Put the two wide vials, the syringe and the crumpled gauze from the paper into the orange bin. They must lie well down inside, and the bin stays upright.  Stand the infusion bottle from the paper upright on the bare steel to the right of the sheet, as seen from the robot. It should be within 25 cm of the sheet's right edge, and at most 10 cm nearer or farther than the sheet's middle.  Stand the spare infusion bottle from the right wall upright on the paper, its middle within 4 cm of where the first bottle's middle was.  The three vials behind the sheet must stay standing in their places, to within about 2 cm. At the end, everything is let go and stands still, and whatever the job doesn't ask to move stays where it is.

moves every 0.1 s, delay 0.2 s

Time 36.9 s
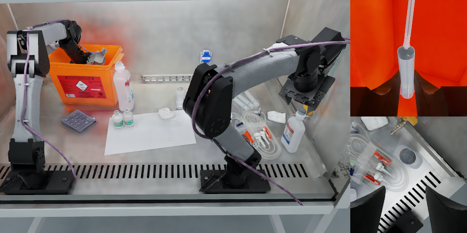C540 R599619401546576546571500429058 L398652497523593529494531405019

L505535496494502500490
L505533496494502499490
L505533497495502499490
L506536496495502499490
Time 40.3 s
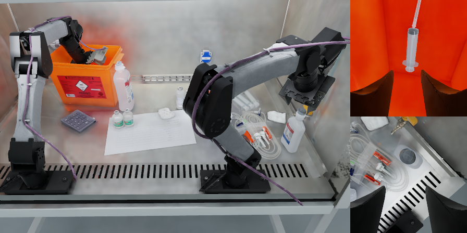C540 R599619401546576546571500429058 L401648493528594520492524403040

L524442490506496492500
L533446483505494493500
L539445478505493493500
L545441471505491494500
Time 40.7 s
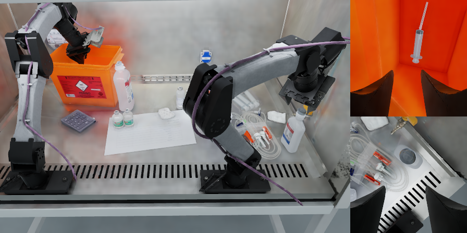C540 R599619401546576546571500429058 L406630491535591525495528404040

L547434468507489494500
L543440469507488495500
L536450471505488496500
L528461474503487497500
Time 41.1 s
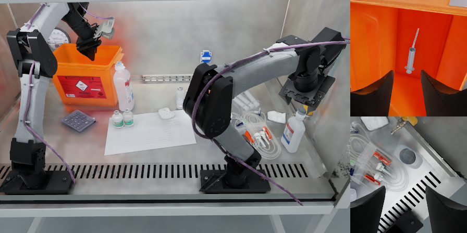C540 R599619401546576546571500429058 L422619483538589526500528404040

L527470476502487498500
L529473476502487498500
L526473478503488498500
L527477479503487498508
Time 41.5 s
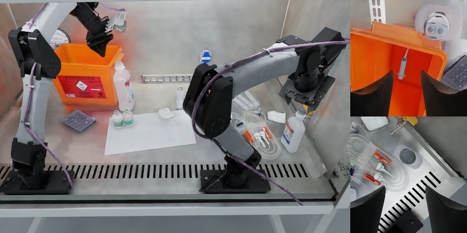C540 R599619401546576546571500429058 L435612475538588527507527404040

L528482481502487498508
L523485483502488498505
L524491485501488497510
L525496486500487497509
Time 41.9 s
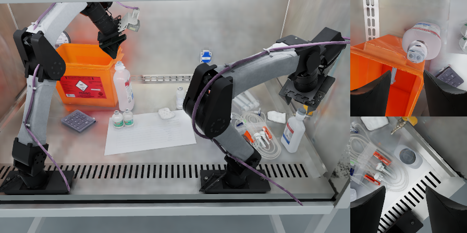C540 R599619401546576546571500429058 L447611469537588528513525404047

L522497486500488497505
L524500486500488497509
L524504487500488497509
L526505487500488497505
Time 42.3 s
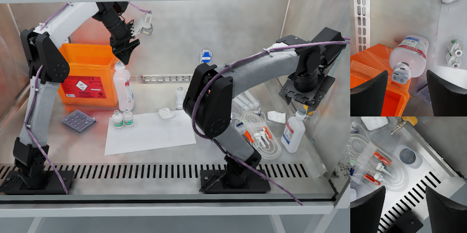C540 R599619401546576546571500429058 L458615465537589528520522404058

L516498490501490497500
L515500492501490497509
L517506495500489496509
L522513493499489496505
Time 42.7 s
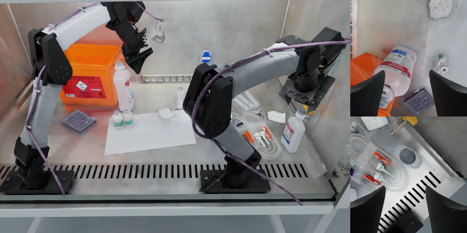C540 R599619401546576546571500429058 L468621461537589527526518405067

L517509492500491497500
L516514493499490498508
L518517496499490497508
L522522497499489497505
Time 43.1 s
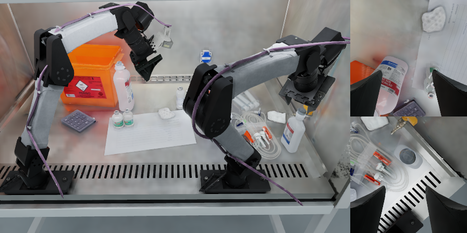C540 R599619401546576546571500429058 L475628459538588527533514407075

L516519496498491498500
L515526496497491499506
L517531498497491499506
L520537498496490499500
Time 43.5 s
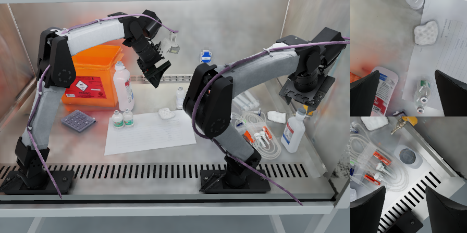C540 R599619401546576546571500429058 L482634458541587528538511408082

L515531497497492500500
L514530497497492500500
L513527499498492499500
L513527499498492499500
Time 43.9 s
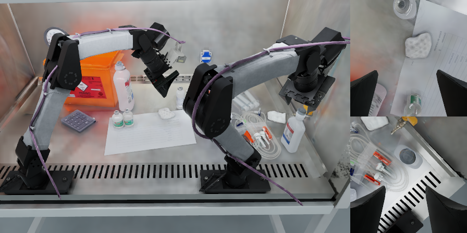C540 R599619401546576546571500429058 L489644456541587526543507410086

L510527498497492501500
L508523498498493501500
L505513500500494500500
L503509501501495500500
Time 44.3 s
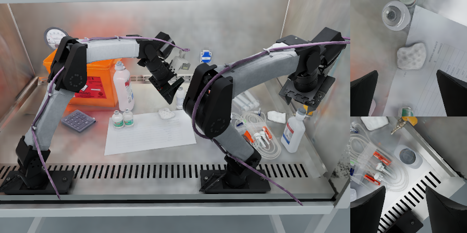C540 R599619401546576546571500429058 L494653456541588525547503412086

L502509501501495501500
L502511501500496501500
L502513500500496502500
L501513501500496502500
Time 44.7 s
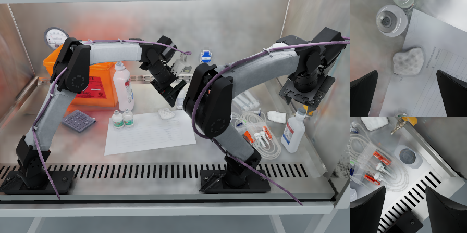C540 R599619401546576546571500429058 L495655455542587525549501413086

L501511501500496501500
L502509501501496501500
L501507501501497501500
L500506501501497502500
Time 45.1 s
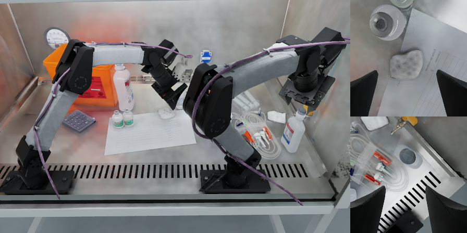C540 R599619401546576546571500429058 L496659455541588524550500413086

L499505501501497502500
L499504501501497501500
L499502501502497501500
L499501501502497501500
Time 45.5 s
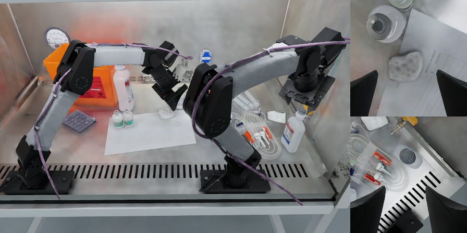C540 R599619401546576546571500429058 L496660455541588523550500413086

L499500501502497501500
L500498502
L499498502
L499497501
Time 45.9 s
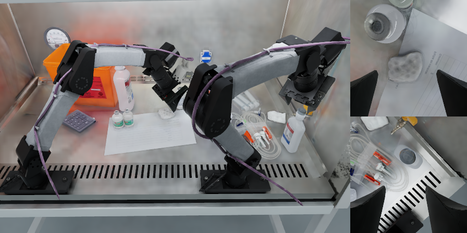C540 R599619401546576546571500429058 L496661455540588525552501414086

L500497500
L500496501
L501496501
L501496500
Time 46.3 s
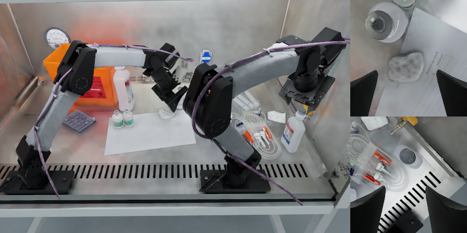C540 R599619401546576546571500429058 L496662455539589526553502415086

L498508500498502501500
L495520500497504503500
L494527500496504505500
L493535499495504506500
L493536498494503506500
L494530499495503505500
L496520499496502503494
L497513500497502502494
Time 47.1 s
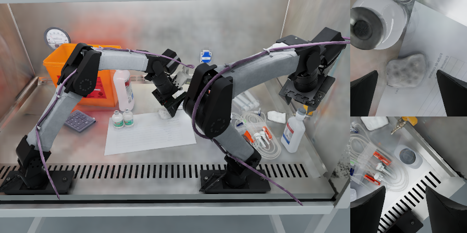C540 R599619401546576546571500429058 L495668454535591523551502414086

L498510501498502501495
L498509501498502501500
L498509501498502501500
L498509501498502501500
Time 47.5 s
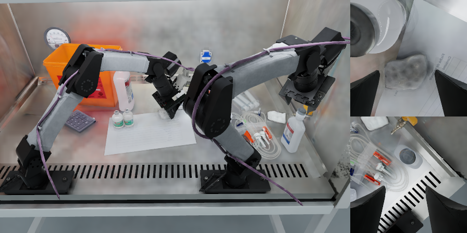C540 R599619401546576546571500429058 L495670454534591522551502414081

L499508500498502501494
L500504501499501500494
L500500503500500499488
L499500503500500500488
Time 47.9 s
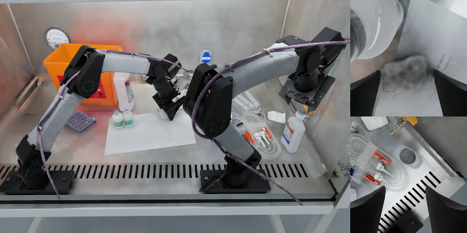C540 R599619401546576546571500429058 L494672453533592519549500413076

L499500504500500500488
L499500502500500500488
L499500501500500500488
L499500500500500500488
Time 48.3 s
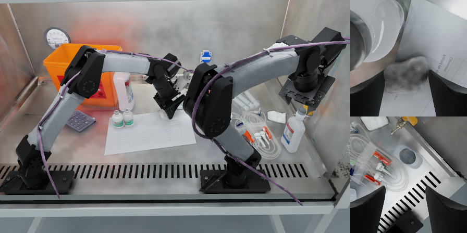C540 R599619401546576546571500429058 L495672454534592519549500413061

L499500500500499500494
L499500500500499500494
L500490501502499499494
L502479502503500497504
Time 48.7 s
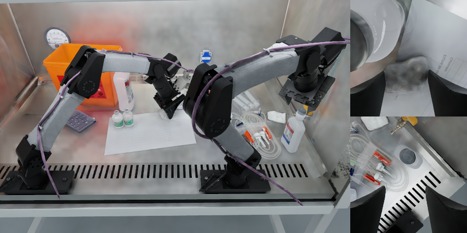C540 R599619401546576546571500429058 L494672454534592519549500413059

L502464502506500495500
L502449502508499492500
L501434501510499490500
L502424501512500488500
L501440501509500491500
L500462500506499494500
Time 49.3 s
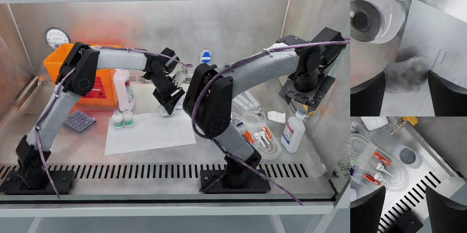C540 R599619401546576546571500429058 L495664454539589523549501413059

L499482499503499497500
L498489498
L499487498
L499486498
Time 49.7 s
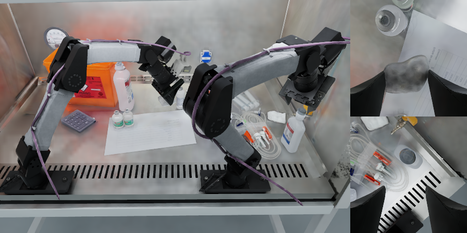C540 R599619401546576546571500429058 L495655455543586527549503413059

L499485499
L500486500
L501491500
L501498499
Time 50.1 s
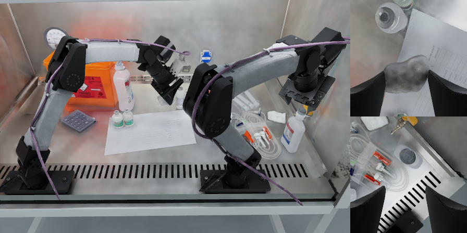C540 R599619401546576546571500429058 L495653455544585528549503413059

L500502499
L500503499
L500502499
L500502499
L500502499
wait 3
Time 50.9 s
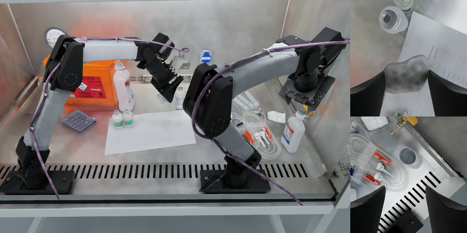C540 R599619401546576546571500429058 L495651455545584529549503413059

hold
L488482505503503503500
L477463509506506506500
L469444516510509507500
L469425527516511504500
L466421529517512504500
L464426527517513505500
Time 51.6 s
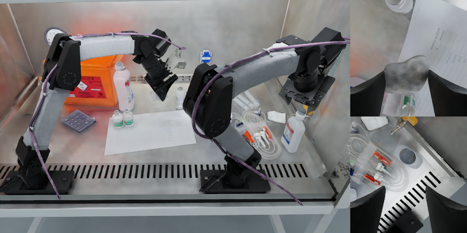C540 R599619401546576546571500429058 L487645455538589526545507411059

L461435527517513506500
L458441527516513507500
L455446527516513507500
L454449529516513506500
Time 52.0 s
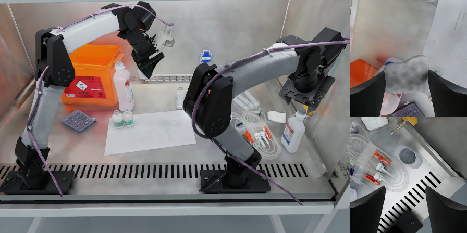C540 R599619401546576546571500429058 L474624463536587534536521409059

L456463526513512507500
L461469524512512506500
L468479521510511505500
L468484519508510505500
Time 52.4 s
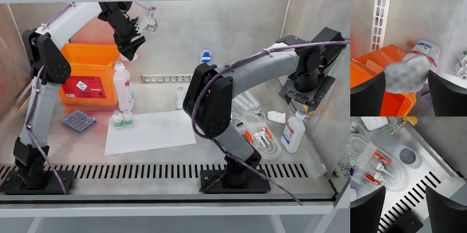C540 R599619401546576546571500429058 L458610472533584542527534410059

L467486518507510504500
L470485516506510503500
L470488516506510502500
L470491517506511502500
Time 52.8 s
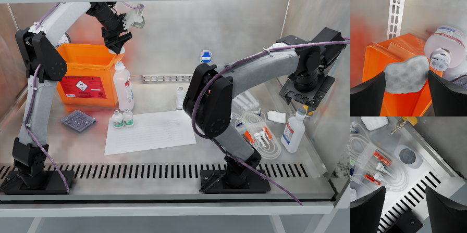C540 R599619401546576546571500429058 L445608479530584546520541411059

L474498515504510502500
L472503513502510502500
L472506513501510502500
L474506513501509501500
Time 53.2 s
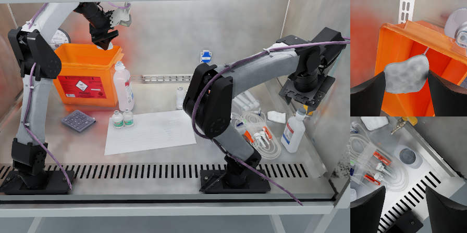C540 R599619401546576546571500429058 L434607485530583548515545412059

L473512513499509502500
L474520513497510502500
L474526514496510502500
L475535515494510502500
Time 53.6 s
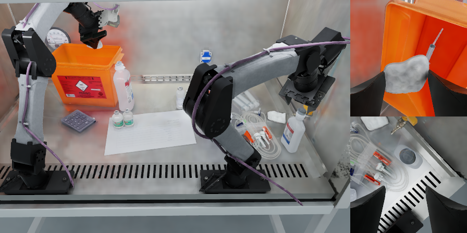C540 R599619401546576546571500429058 L422607489529583548510547412059

L476541513492510503500
L477544511490510503500
L478546509490509503500
L479545511492508503500
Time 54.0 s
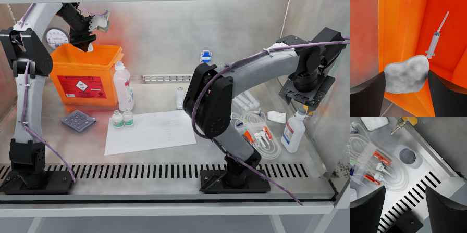C540 R599619401546576546571500429058 L411614492528586543504544410059

L480543508492507503500
L482548506492507503500
L482555504490506504500
L481557502490505504500
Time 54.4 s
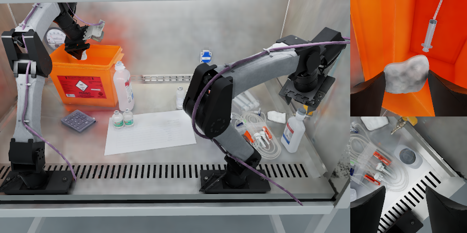C540 R599619401546576546571500429058 L403624494525590536499537407059

L487542502493504503500
L487543500493503504500
L487547499492502504500
L485554497491502505500
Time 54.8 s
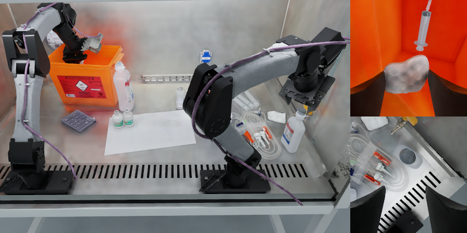C540 R599619401546576546571500429058 L397636495522593529495531405059

L487543498493502504500
L489543497493502503500
L492541497494502502500
L493541496493502502500
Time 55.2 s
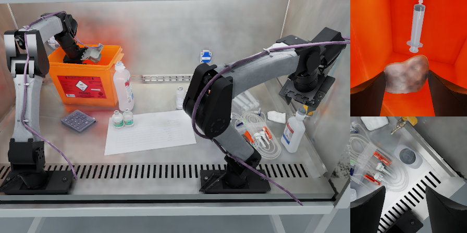C540 R599619401546576546571500429058 L393646494518595525494527404059

L494537496493501502500
L495533498495501502500
L496531498495501501500
L497529496495502500500
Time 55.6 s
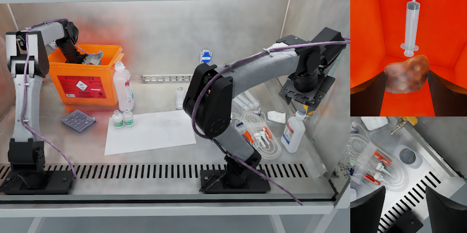C540 R599619401546576546571500429058 L391653494515596523493525403059

L498527497495502500500
L498527497495502500500
L498527498496501500500
L498529498495501500500
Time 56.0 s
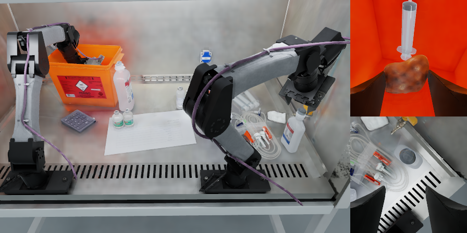C540 R599619401546576546571500429058 L391657494514596522493524403059

L499526496495501500500
L499522497495501499500
L499520497496501499500
L500518498496502499500
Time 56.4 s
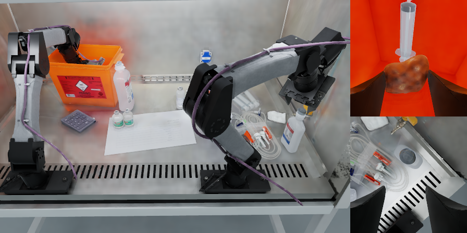C540 R599619401546576546571500429058 L390659494513597522492523403059

L500518497496502499500
L499517497496501499500
L500516498496501499500
L501511498497501499500
